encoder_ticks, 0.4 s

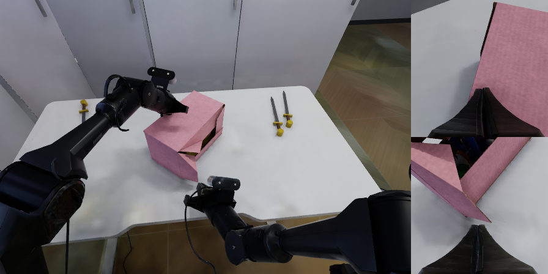R joints 65 95 -31 60 -45 5, 270 -17 60, 82 33 -46, 9 -87 -48, 0. L joints -23 114 -105 -5 42 2, 504 55 158, 59 -27 -76, -42 -91 0, 0. Camera -15 -10 607, 65 -5 -76, -7 -100 0
2789,3134,1697,2733,1541,2102,0,1783,3345,858,1996,2529,2072,0

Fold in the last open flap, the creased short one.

2707,3208,1600,2663,1560,2084,0,1783,3345,858,1996,2529,2072,0
